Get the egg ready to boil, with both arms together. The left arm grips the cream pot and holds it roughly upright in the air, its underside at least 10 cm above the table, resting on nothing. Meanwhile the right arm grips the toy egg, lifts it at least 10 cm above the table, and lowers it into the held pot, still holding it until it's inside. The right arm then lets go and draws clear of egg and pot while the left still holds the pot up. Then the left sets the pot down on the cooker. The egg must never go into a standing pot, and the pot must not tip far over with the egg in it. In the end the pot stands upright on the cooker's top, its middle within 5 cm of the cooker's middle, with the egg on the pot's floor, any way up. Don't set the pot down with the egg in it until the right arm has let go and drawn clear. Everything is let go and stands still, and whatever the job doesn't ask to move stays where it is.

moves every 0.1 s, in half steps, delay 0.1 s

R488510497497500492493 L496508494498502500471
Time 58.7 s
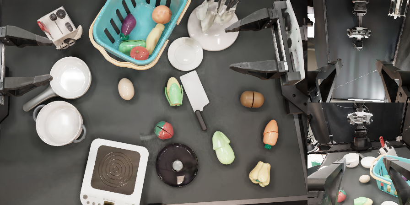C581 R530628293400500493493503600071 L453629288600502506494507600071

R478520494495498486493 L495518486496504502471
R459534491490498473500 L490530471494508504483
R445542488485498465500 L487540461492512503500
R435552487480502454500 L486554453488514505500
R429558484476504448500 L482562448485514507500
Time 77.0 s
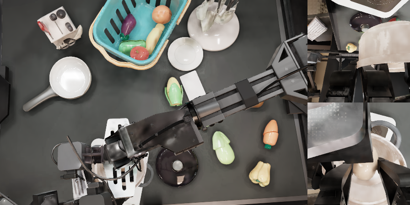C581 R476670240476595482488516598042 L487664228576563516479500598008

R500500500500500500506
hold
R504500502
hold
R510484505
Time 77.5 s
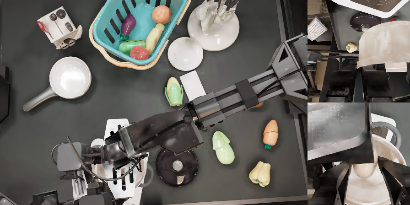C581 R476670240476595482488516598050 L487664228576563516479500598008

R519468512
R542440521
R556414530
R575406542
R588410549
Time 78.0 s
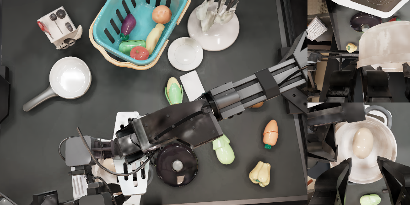C581 R484660243476595482488516598050 L487664228576563516479500598008

R586430553
R582450551
R561476541 L489508491
R541490533 L477518482
R520500522 L468540473
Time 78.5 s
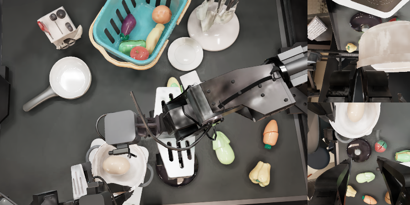C581 R502646251476595481487516598050 L486664228576562517478501597008

R507502515 L460560467
R499506512 L466578471
R499504510 L472588478
R499506512 L479584486506502502493
R497502508 L485574491506502502493
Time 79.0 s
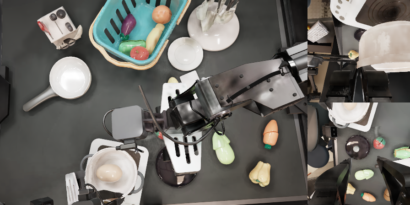C581 R503647252476595481487516598050 L481675223577562516477503597008

R498500504 L489558493506504502493
L490546495504504502493
L490534495
L490528497
L490522497
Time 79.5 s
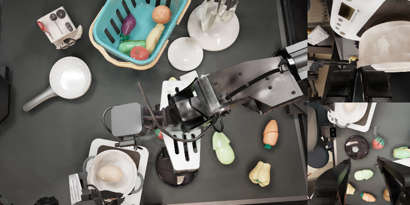C581 R503647253476595481488516598050 L481683222577561516478502598008

L490518497
L490518497
L490518497
L490518497
L492512497
L494508498
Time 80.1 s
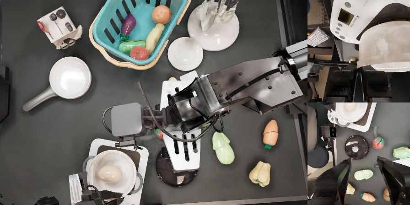C581 R503647253476595481488516598050 L480684222577562516479501598008

hold
hold
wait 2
L500500500500500500522
L500500500500500500522
L502500502500500500515
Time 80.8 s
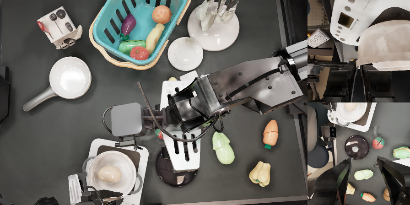C581 R503647253476595481488516598050 L480685222577562516479501598020

hold
hold
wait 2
L500482500
L498464502
L492428497
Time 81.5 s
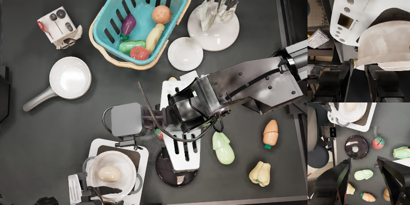C581 R503647253476595481488516598050 L479685222576563516479500598028

L487398493
L473394486
L463402481494498498500
L467426483
L473446484
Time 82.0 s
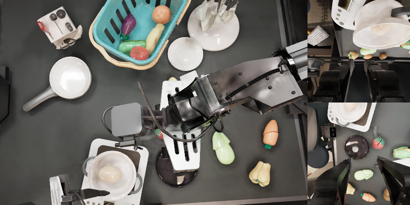C581 R503647253476595481488516598050 L473670222575563518478498598028

L487466489
L499476492
L503480492
L505480492
L505480492
L505480492
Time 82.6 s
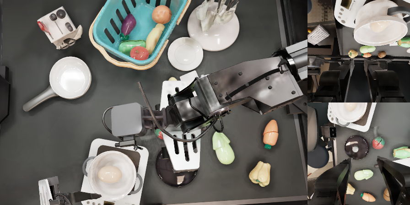C581 R503647253476595481488516598050 L470666221575563518478499598028

L502486494
L502490496
L500494498
hold
hold
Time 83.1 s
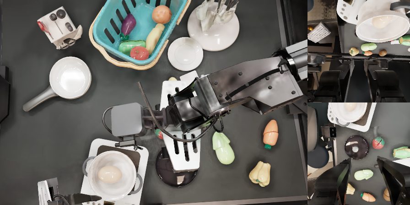C581 R503647253476595481488516598050 L471664221576563517478500598028

hold
hold
hold
hold
hold
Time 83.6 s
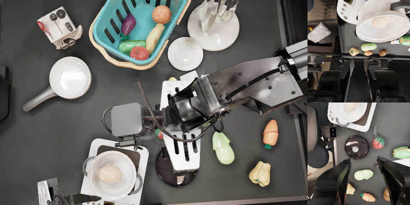C581 R503647253476595481488516598050 L471664220576563517478500598028

hold
hold
hold
hold
hold
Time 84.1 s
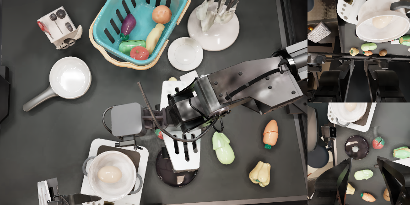C581 R503647253476595481488516598050 L471664220576563517478500598028

hold
hold
hold
hold
hold
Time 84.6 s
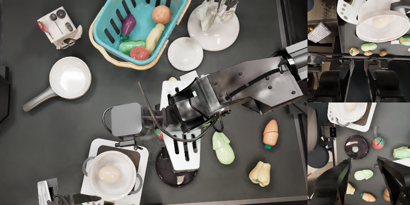C581 R503647253476595481488516598050 L471664220576563517478500598028

done
